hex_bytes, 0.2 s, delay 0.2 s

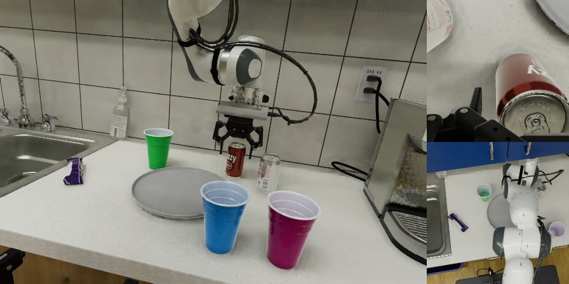R 94 265 729, -1 100 0, -98 -1 19, 88. Camera 333, 3 30 96, 100 -9 0

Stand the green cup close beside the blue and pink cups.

81B8DF6388318047FE000
